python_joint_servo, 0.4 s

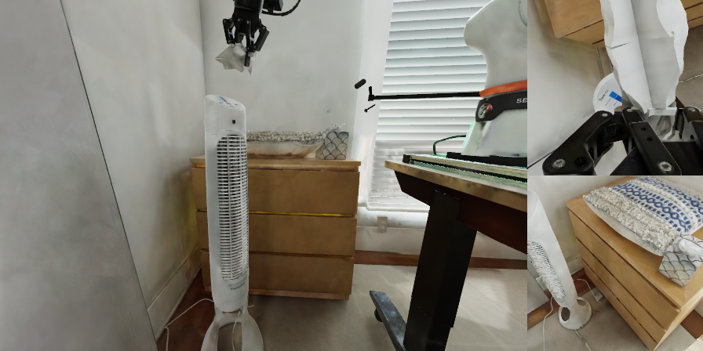R joints 14 12 -11 -108 -21 133 -64, 672 -15 322, 27 -30 -92, -94 12 -31, 34. Camera 492 550 93, 19 -96 -20, -98 -20 0
arm.servo_j([0.252, 0.207, -0.200, -1.889, -0.374, 2.325, -1.121])
arm.gripper.move(0.034)

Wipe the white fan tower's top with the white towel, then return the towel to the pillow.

arm.servo_j([0.287, 0.312, -0.192, -1.815, -0.417, 2.367, -1.026])
arm.gripper.move(0.000)
